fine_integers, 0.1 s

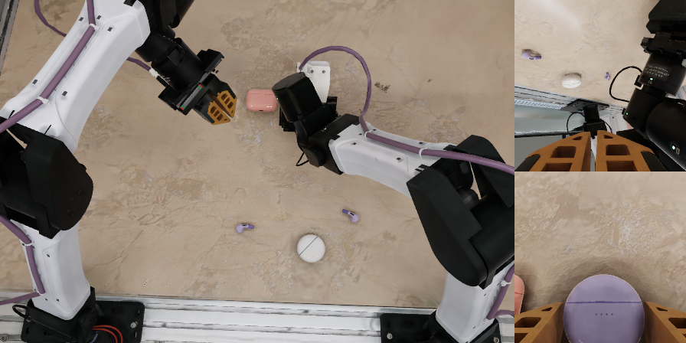R 422 -71 20, 70 -1 -72, 1 -100 2, 49. L 315 71 182, -32 -59 -74, 77 -62 16, 0. Camera 18 16 802, 31 0 -95, 4 -100 1
42173,-7126,2028,28997,236,11764,4911,31463,7106,18187,23597,10427,-7847,0

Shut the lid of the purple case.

41933,-7412,1166,28691,-99,12073,4190,30694,7299,18190,23609,10630,-8264,0
